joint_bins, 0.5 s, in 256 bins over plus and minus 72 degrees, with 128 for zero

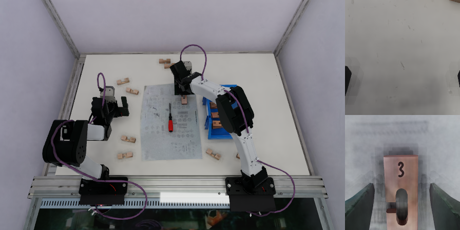R joints 34 131 101 -28 18 27, 468 -39 28, 60 2 -80, 4 -100 0, 46. L joints -2 90 22 46 3 -1, 379 286 47, 92 -6 -38, -5 -100 4, 87. Camera -173 1 948, 48 2 -88, 1 -100 -2

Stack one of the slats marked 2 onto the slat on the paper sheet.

118 98 120 115 97 80 136 128 128 128 128 128 128 254
